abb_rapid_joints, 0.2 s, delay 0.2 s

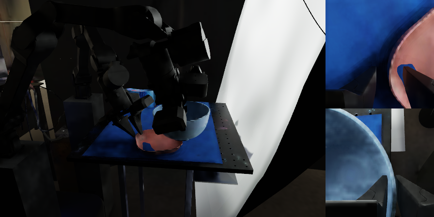R joints -9 127 121 -66 -16 -5, 500 -280 126, 33 23 -92, 1 -97 -24, 6. L joints -53 131 102 -37 -18 -125, 358 -146 29, 47 -14 -87, 84 -22 49, 24. Camera 511 -755 354, -11 92 -37, 99 11 0
T_ROB_R: MoveAbsJ [-8.6,127.3,121.2,-66.5,-15.7,-4.7], vmax, fine, tool0;
T_ROB_R: g_MoveTo 5.5;
T_ROB_L: MoveAbsJ [-53.4,130.9,102.0,-37.1,-17.5,-124.8], vmax, fine, tool0;
T_ROB_L: g_MoveTo 24.4;

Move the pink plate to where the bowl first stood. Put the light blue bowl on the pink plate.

T_ROB_R: MoveAbsJ [-8.9,127.1,120.9,-66.1,-15.8,-5.1], vmax, fine, tool0;
T_ROB_R: g_MoveTo 0.0;
T_ROB_L: MoveAbsJ [-53.6,126.2,99.8,-40.6,-17.4,-121.5], vmax, fine, tool0;
T_ROB_L: g_MoveTo 37.5;
